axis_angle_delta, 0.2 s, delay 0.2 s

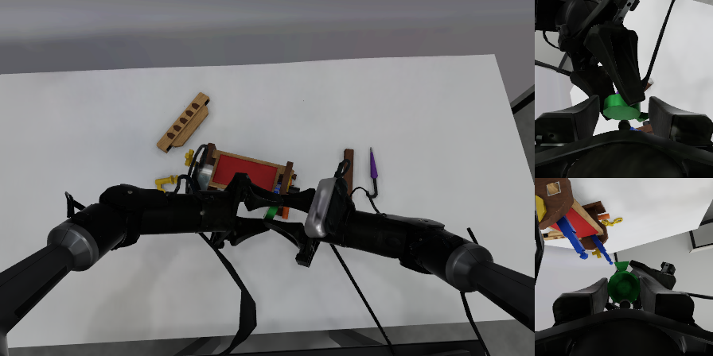R 303 0 210, 31 88 -36, -90 40 19, 38. L 303 16 210, 9 -86 -50, -56 37 -74, 53. Camera 177 18 774, 31 -1 -95, -3 -100 0

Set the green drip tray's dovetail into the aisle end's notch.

right position: -1.6 -4.4 0.7; rotation: 0.02 0.50 -0.86 27.8; gripper: 2.4
left position: -0.3 5.9 3.8; rotation: 0.45 -0.89 0.03 8.0; gripper: 5.3
